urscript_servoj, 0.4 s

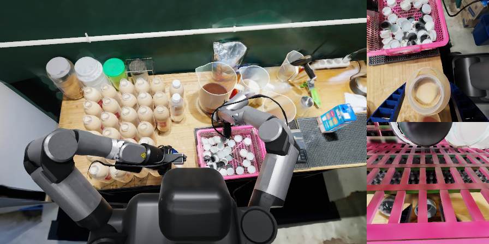R joints 84 -172 -65 -71 74 -41 -55, 512 -215 22, 19 2 -98, -9 100 0, 46. L joints 45 157 41 -139 -20 -4 -18, 235 15 167, -2 -61 -80, -100 4 0, 70. Camera 37 -1 1144, 38 -1 -92, -2 -100 0
servoj([1.4620, -2.9943, -1.1346, -1.2314, 1.2994, -0.7198, -0.9613]) # right
rq_move(141) # right
servoj([0.7875, 2.7378, 0.7240, -2.4194, -0.3462, -0.0707, -0.3081]) # left
rq_move(80) # left

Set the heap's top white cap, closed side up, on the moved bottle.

servoj([1.4489, -2.9821, -1.1317, -1.2532, 1.3025, -0.7234, -0.9512]) # right
rq_move(137) # right
rq_move(181) # left
